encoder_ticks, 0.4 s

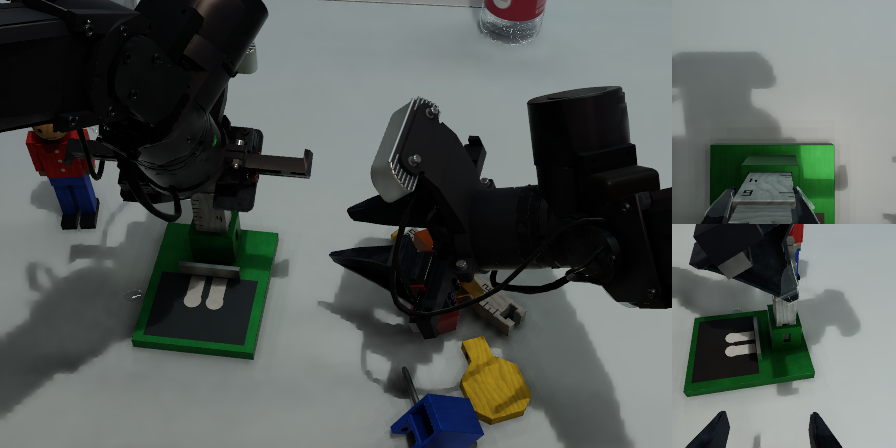R joints 21 116 64 15 -49 -32, 402 -13 80, 21 89 -40, 97 -23 0, 40. L joints -29 114 88 -37 -12 -23, 436 105 85, 45 -2 -89, -5 -100 0, 26. Camera -31 -29 623, 63 5 -77, 7 -100 0
2292,3365,2771,2216,1496,1681,40,1718,3346,3045,1625,1906,1787,26

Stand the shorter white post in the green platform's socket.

2292,3365,2771,2216,1496,1681,41,1716,3353,3027,1653,1903,1787,0
